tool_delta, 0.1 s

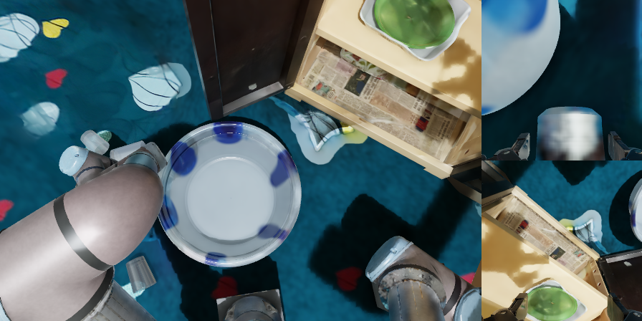R 463 479 237, -10 88 46, -99 -3 -17, 87. L -285 1066 182, 45 89 -6, -72 33 -61, 87. Camera 1101, 0 97 25, 100 0 0

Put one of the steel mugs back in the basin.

R500500500500500500501 L502501504500501500460
